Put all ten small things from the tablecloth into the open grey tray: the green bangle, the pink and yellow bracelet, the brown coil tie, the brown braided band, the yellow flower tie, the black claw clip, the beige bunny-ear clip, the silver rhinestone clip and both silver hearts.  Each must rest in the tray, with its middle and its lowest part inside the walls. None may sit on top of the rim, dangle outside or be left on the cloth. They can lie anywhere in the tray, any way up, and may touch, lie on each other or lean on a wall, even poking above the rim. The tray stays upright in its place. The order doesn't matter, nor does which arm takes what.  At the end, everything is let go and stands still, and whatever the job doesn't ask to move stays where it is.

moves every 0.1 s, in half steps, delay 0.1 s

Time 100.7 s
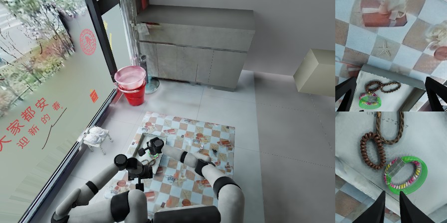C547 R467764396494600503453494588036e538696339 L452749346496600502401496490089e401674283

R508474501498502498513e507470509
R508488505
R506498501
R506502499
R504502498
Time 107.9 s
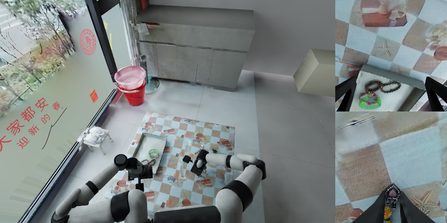C547 R537781367492599506554500584019e587676327 L452749346496600502401496490089e401674283

R500466502
R502466500
R500466498
R500480500
R500494500
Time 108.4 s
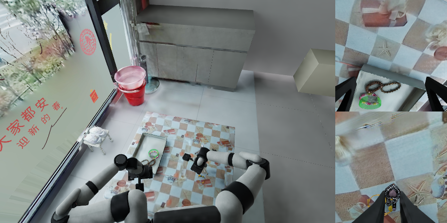C547 R537773368492599506554499584019e588671326 L452749346496600502401496490089e401674283

hold
hold
R500502496
R500502496
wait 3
R476488504498490498490
R453476510498478498490
R428470521502470498490
R426472523502470498490
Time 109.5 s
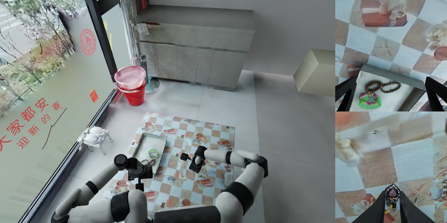C547 R530769368493600504544500590019e584670329 L452749346496600502401496490089e401674283

R426484521502470498490
R428490521502470498490
R426496519500470498490
R424496519500472496490
R424496521502472496490
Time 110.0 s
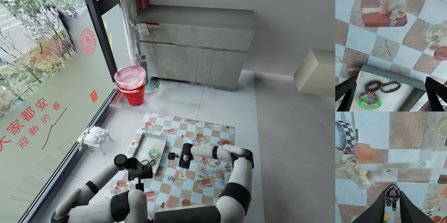C547 R513767373494600502521500598019e571669335 L452749346496600502401496490089e401674283

R422498519502470498490
R424498519502470498490
R420498519502470498490
R418496519502468498490
R418496519500468498490
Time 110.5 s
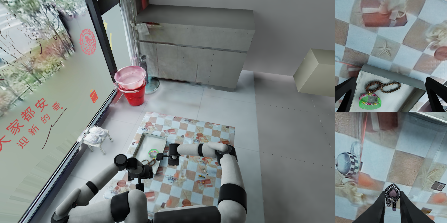C547 R495768377496600500496499600019e554669339 L452749346496600502401496490089e401674283

R420496519500470498490
R420496517502470498490
R420498515502470498490
R422498515500470498490
R422500515500470498490
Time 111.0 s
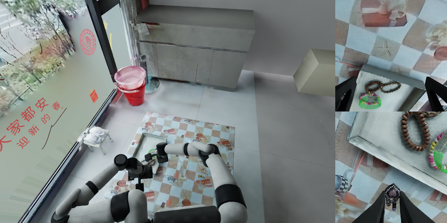C547 R476767383498600500470499595019e536671339 L452749346496600502401496490089e401674283

R421504511500468498490
R429524504500474500490
R442538501500480500490
R464546495498490500490
R479544492
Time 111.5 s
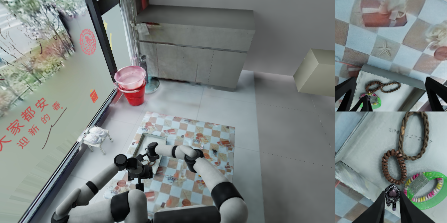C547 R464773386499600501456499590019e524675337 L452749346496600502401496490089e401674283

R487532493
R492522495
R492510497500498500514
R492502497500498500514
R492498499500496500512
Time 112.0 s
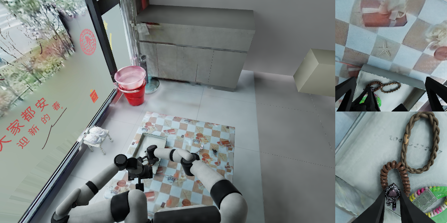C547 R464778385500600500456500590030e520680335 L452749346496600502401496490089e401674283

R492498499
R494498499
R494500497
R494500497
R494488497
R494476497
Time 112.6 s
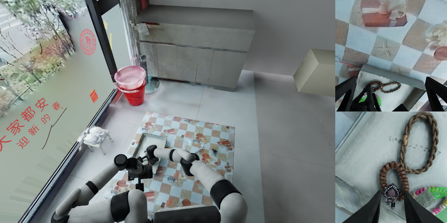C547 R463777385499600500454500589031e521678335 L452749346496600502401496490089e401674283

R494460497
R504454504
R507454507
R505454507
R502454502500502500507
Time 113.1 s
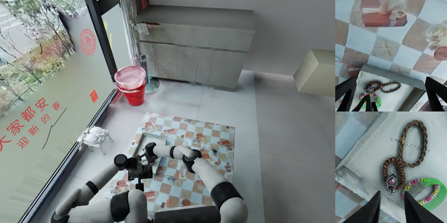C547 R462768385499600500454500589031e523673336 L452749346496600502401496490089e401674283

R500452502500500500507
R502470502500500500505
R502488504
hold
hold
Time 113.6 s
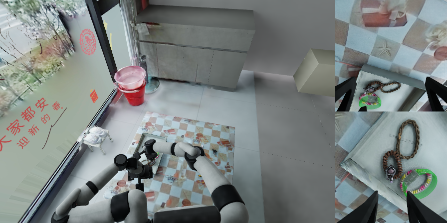C547 R462761385499600500454499589037e525668337 L452749346496600502401496490089e401674283

hold
R508502501e504500500
R526508506500502498500e518502506
R555518515e537504509
R584526522504502496500e557502513
R612532522507504495500e577502513
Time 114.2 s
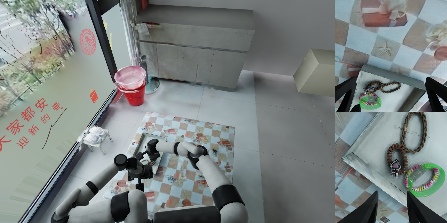C547 R474765386501600500456500590037e534668338 L452749346496600502401496490089e401674283

R627534516507506495500e589500510
R640534507505506494500e600498505
R653532498505508494500e609494496
R656530482502510496500e614490486
R654526466502510498500e615488476
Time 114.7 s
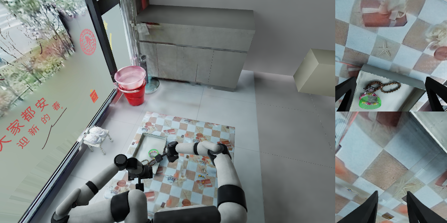C547 R509773383504600501461501592037e558667337 L452749346496600502401496490089e401674283

R643518455502512500500e612484466
R632512444500512502500e604482459
R614506440500512502500e593480454
R596500441502512504500e581480451
R573496445502510504500e567482452
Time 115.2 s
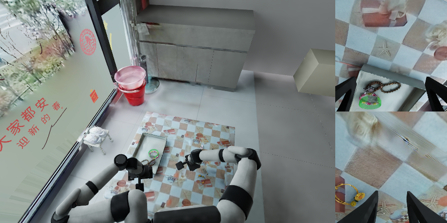C547 R535775369501600499470501595037e579663329 L452749346496600502401496490089e401674283

R557494451502508504500e552484459
R539494465502506502500e537488467
R524496482e522492480
R510498497e509498493
hold
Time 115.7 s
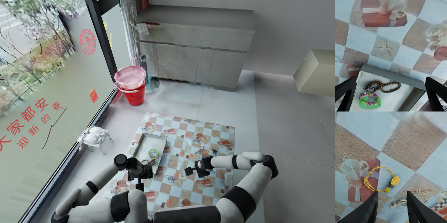C547 R544774360500600498475502597037e589660322 L452749346496600502401496490089e401674283

hold
R500502504
R500502504
hold
hold
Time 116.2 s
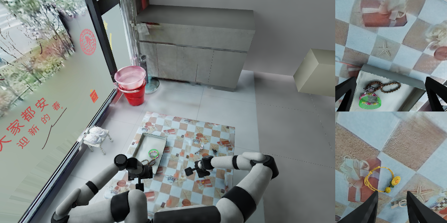C547 R544774360500600499475501597037e589661322 L452749346496600502401496490089e401674283

hold
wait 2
R500512504
R497526506
R496534504
R492532501
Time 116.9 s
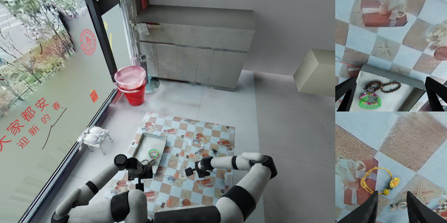C547 R544779361501600499475501597037e588664323 L452749346496600502401496490089e401674283

R494524501
R496520502
R496514504
R494510501
R494504503502498502495
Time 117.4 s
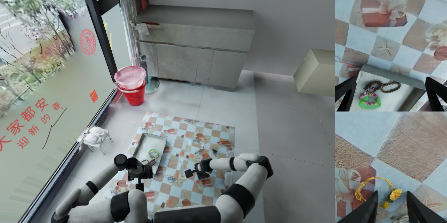C547 R544783361501600499475501597037e588667325 L452749346496600502401496490089e401674283

R496500504502498502495
R496500504500500502494
R496500502500500502494
R498500502500500502494
R498500500500500502494
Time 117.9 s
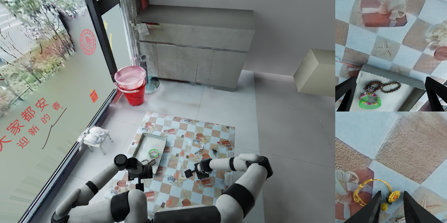C547 R544783361500600500475500597027e588667325 L452749346496600502401496490089e401674283

R496500502500500502494
R496500500500500502494
R496500500500500502494
R496498502500500502494
R496500500498500502494
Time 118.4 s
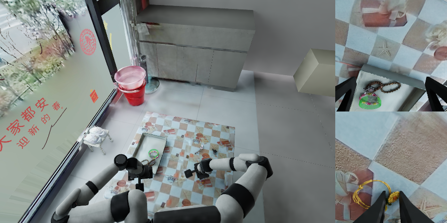C547 R544784361500600500475500597016e588668325 L452749346496600502401496490089e401674283

R496500500498500502494
R498500500500500500495
R498500500500500500495
R498500498498500502495
R498488500498500502507
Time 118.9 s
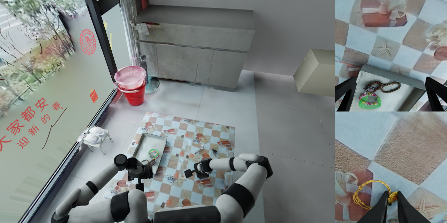C547 R544783361500600500475500597013e588667324 L452749346496600502401496490089e401674283

R500476500
R500464500
R502460498
R502462496
R503464494
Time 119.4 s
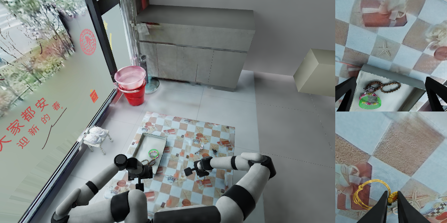C547 R543775362499600501474498596013e589663323 L452749346496600502401496490089e401674283

R502478496
R502492496
R505498494
R505500494
R505500492
R503500492
R503500494
R503500492
R503500492
R503500494
R503500492
R503500492
R503500492
R482484498
R461470504498500502500
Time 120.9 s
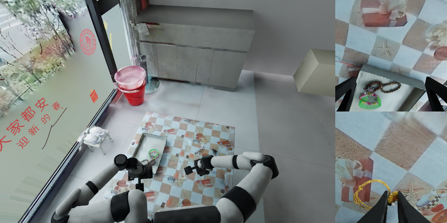C547 R542772362499600500475500597013e588660323 L452749346496600502401496490089e401674283

R438462514
R428464517502496504500
R426476513502496504500
R427486511500496504500
R422492513499496506500
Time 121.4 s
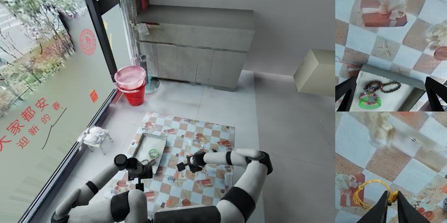C547 R525765367496600503472496596013e582661328 L452749346496600502401496490089e401674283

R424500513
R429504509500500504500
R425504509
R425502511500498504500
R424502513500496504500
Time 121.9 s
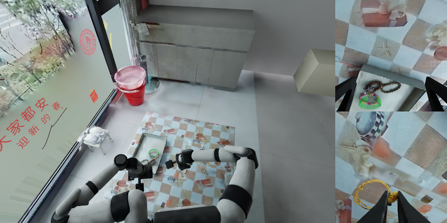C547 R510765371494600505472494596013e573666334 L452749346496600502401496490089e401674283

R425502511500496504500
R425500511
R425500511500498504500
R423500511
R427502511500496504500
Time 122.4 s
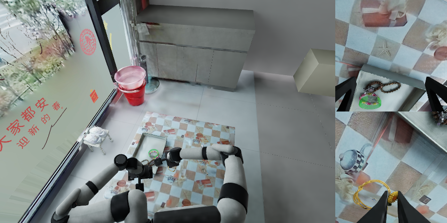C547 R492766375491599505472492596013e561671339 L452749346496600502401496490089e401674283

R424500513502496504500
R424500513
R421500511500496504500
R421498511499496506500
R423498511500496504500
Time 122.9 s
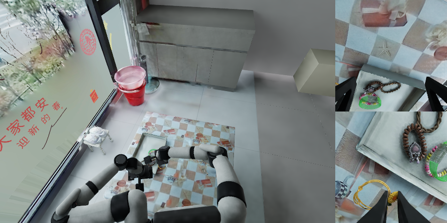C547 R475766380488599507471490595013e547676340 L452749346496600502401496490089e401674283

R423498511500496504500
R419498509501496506500
R419498509501494506500
R421500507500494504500
R421504509
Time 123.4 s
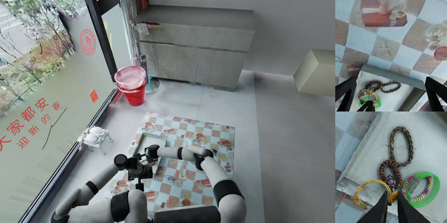C547 R458766385486599509470487594013e531680339 L452749346496600502401496490089e401674283

R419510507499496506500
R434528498499496506500
R450544493
R473546491
R483540488
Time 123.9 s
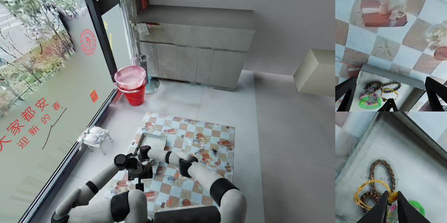C547 R446774388484598510470485594013e516684334 L452749346496600502401496490089e401674283

R487526491
R491518491
R490508495500498502514
R492500497500498502514
R494498497500498502509
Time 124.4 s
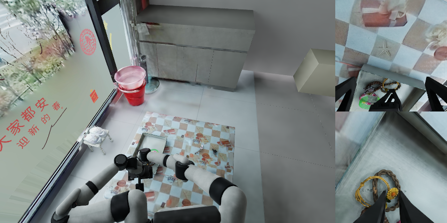C547 R445778386483598508469487594025e513686332 L452749346496600502401496490089e401674283

R494498499
R494496499
hold
R498486500
R496474500
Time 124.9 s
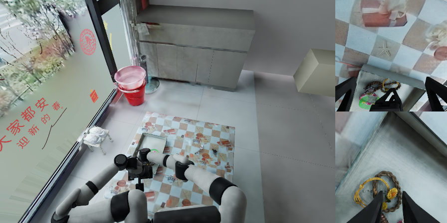C547 R444777385482598508468487594025e514686333 L452749346496600502401496490089e401674283

R500462504
R505460507e527490515
R506476505e519498510
R506494505
R508500505
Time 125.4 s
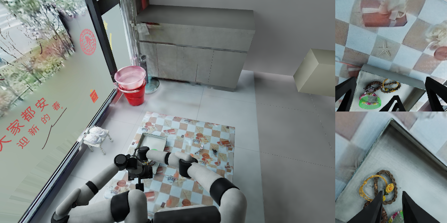C547 R443771385481598509468486593025e518684335 L452749346496600502401496490089e401674283

R506500503
R506500503
R506500503
R504500502
R504500502
hold
R520488498498504498500
R537478495498508498500
R558482497498514500517
R574494501498520500517
